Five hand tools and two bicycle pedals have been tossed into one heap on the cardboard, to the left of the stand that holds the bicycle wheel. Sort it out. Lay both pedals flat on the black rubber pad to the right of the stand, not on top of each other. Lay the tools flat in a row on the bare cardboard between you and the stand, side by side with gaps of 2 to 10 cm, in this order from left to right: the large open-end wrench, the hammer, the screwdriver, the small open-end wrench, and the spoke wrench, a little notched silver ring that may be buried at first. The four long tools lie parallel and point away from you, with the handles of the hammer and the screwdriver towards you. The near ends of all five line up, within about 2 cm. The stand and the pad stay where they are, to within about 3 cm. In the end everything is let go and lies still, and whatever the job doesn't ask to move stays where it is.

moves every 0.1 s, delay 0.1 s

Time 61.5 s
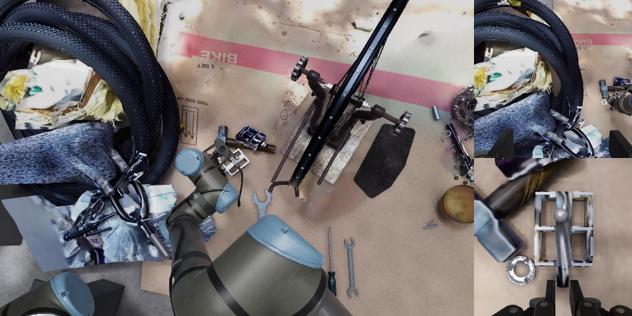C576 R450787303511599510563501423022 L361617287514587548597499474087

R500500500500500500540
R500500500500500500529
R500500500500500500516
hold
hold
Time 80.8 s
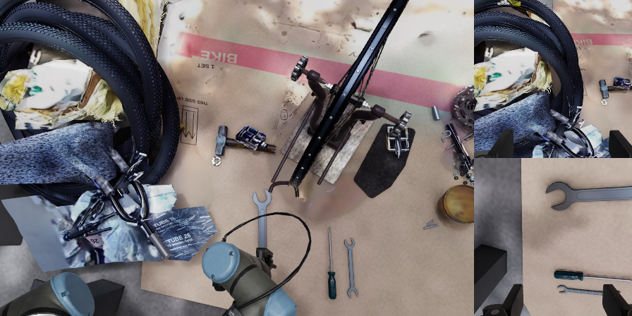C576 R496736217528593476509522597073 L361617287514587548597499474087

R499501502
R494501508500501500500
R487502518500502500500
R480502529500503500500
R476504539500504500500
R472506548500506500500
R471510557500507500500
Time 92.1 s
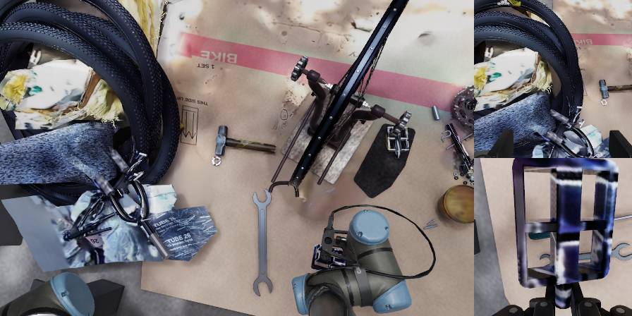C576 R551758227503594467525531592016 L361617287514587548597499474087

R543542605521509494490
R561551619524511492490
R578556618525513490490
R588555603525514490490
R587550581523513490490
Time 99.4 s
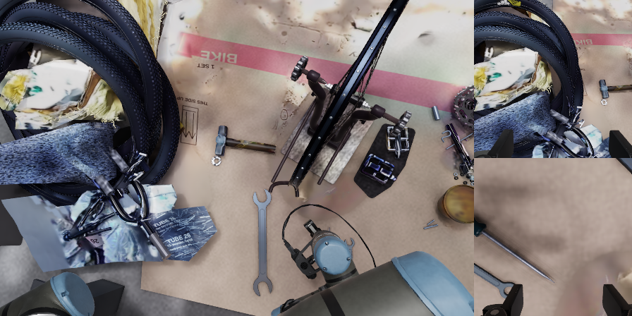C576 R527771246501600508433495574073 L361617287514587548597499474087

R361495507493464501500
R398494497495474501500
R451495496497488500500
R488498499499497500500
hold
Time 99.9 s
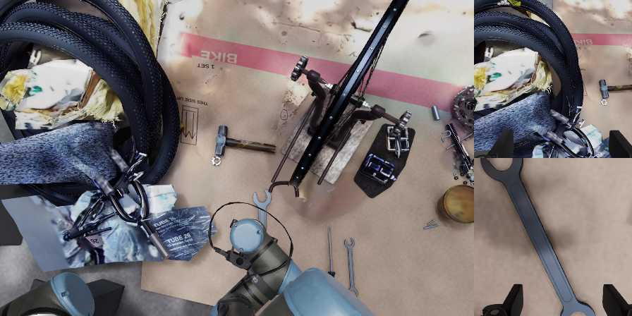C576 R482770248498600499409499541073 L361617287514587548597499474087

hold
hold
R498500504
R492503512501499500500
R484508524500497500500
R477513536500496500500
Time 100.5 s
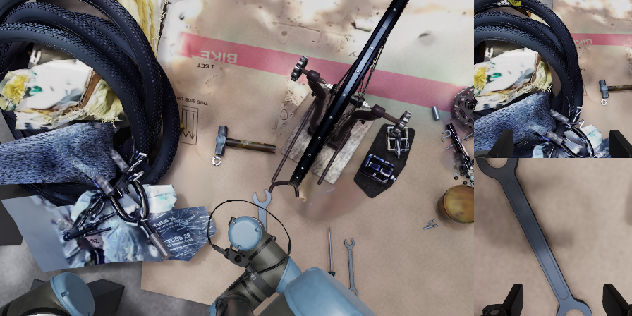C576 R480770251498600500409498541073 L361617287514587548597499474087

R472516547500495500500
R468518555500495500500
R466520562500494500500
R466520566500493500500
R467519568500492500500
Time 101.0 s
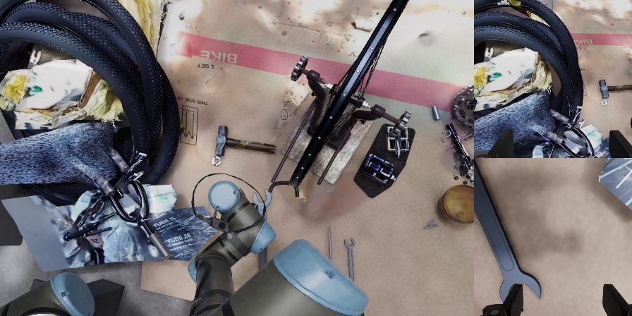C576 R466777275498600500406498533073 L361617287514587548597499474087

R470518568500492499500
R473516567500493499500
R478515563500493499500
R482513558499494500500
R486511551499494500500
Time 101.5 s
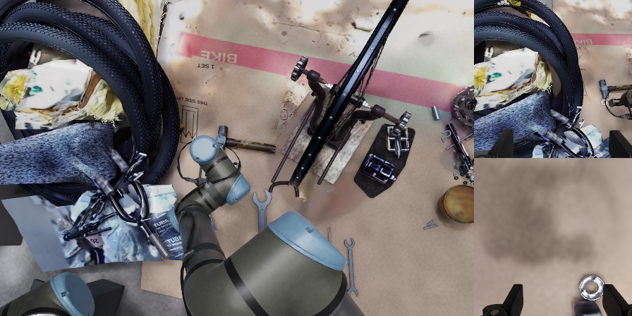C576 R452783306498600500402498522073 L361617287514587548597499474087

R490509543499495500500
R493507534500495500500
R496506525500497500500
R498504515
R500503506
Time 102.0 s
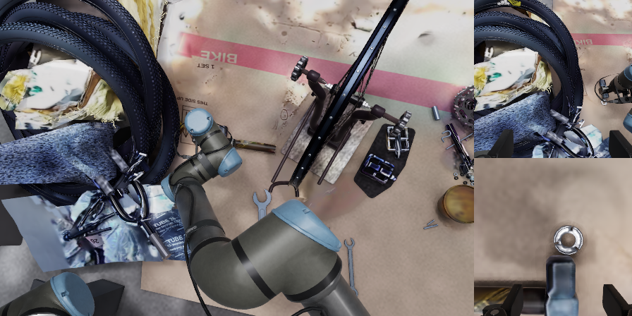C576 R448786324498600500401498515073 L361617287514587548597499474087

R501503500
R501503499
R501503499
R501503499
R501502499
hold
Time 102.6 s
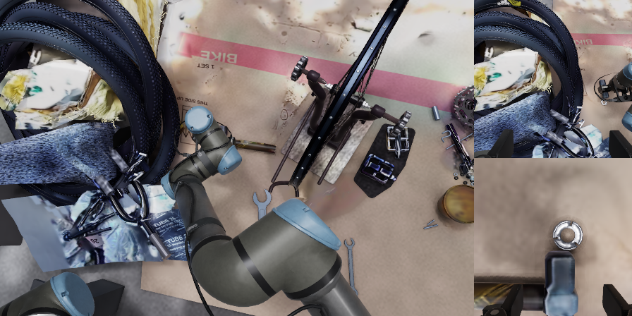C576 R448786324498600500401498515073 L361617287514587548597499474087

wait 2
R500506499
R500512499500499500500
R500516500
R499516500
R499511500
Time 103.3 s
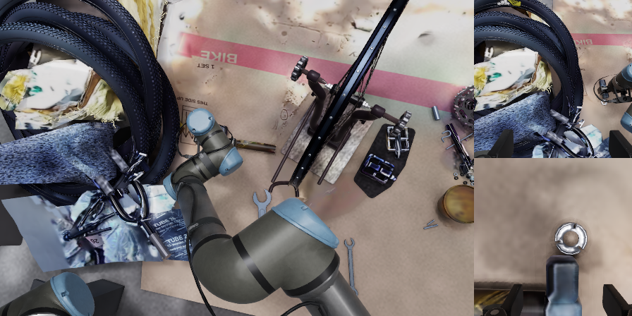C576 R448791324498600500401498514073 L361617287514587548597499474087

R499511500
R499512501
R499513501
R499510501500500500477
R499508500500500500477
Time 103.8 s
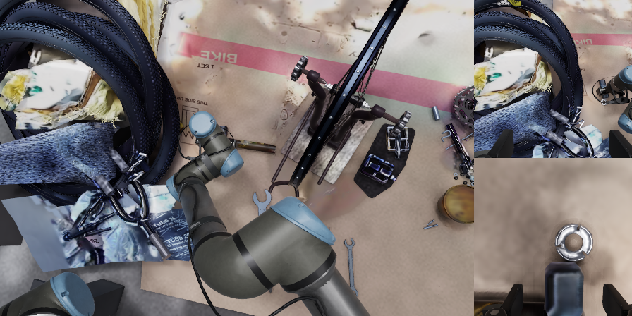C576 R448797324498600500401498514072 L361617287514587548597499474087

R499507501500500500479
R499505502
R499502504
R500501504
R501500503
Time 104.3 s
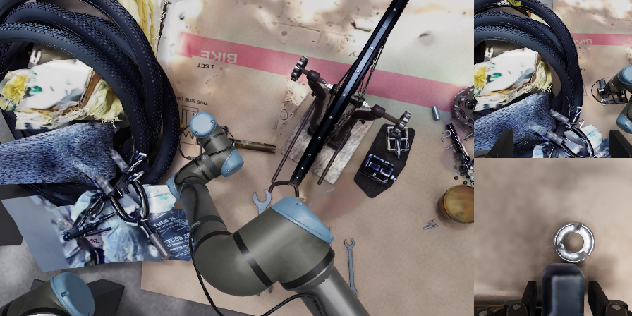C576 R448799325498600500401498514050 L361617287514587548597499474087

R501500502
R501498502501500500460
R501497502501500500460
R500496502501500500460
R500494501500500500461
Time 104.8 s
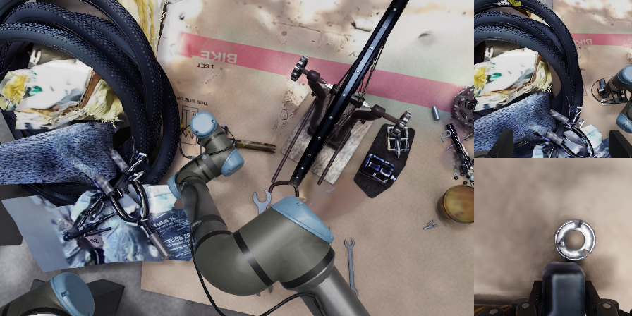C576 R448799325498600500401498514039 L361617287514587548597499474087

R500492501500500500461
R499490502500500500461
R498485503
R498481503
R498477504
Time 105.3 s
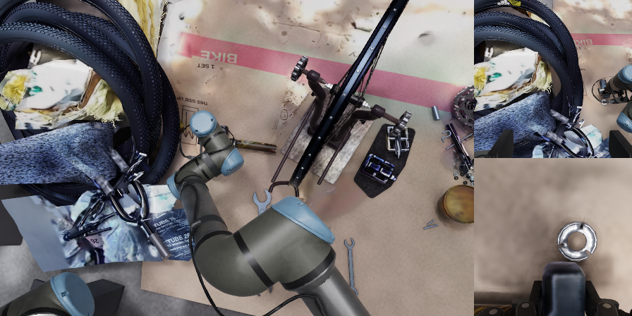C576 R449797325499600499401499514039 L361617287514587548597499474087

R498478503
R498478503
R498478503
R498484503
R498490503
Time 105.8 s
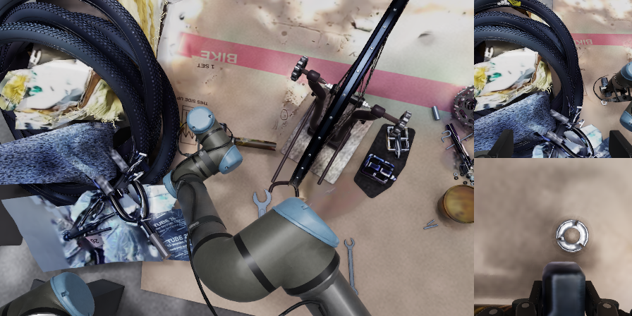C576 R448790325499600499401499514039 L361617287514587548597499474087

R499495502
R498495502
R498495502
R498494503
R498495503
R499497502
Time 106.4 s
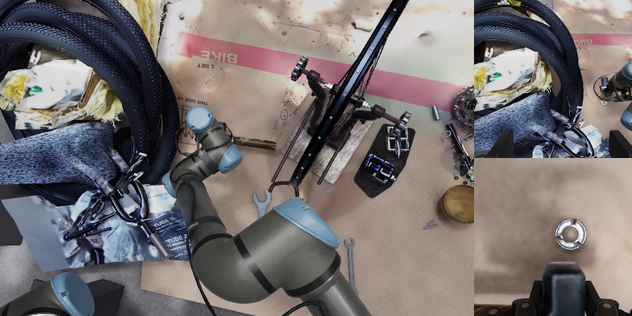C576 R448788325498600499401498514039 L361617287514587548597499474087

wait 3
R500499498
R501497492500503500490
R502494482500507500490
R504490472500512500490
R507487463500515501490
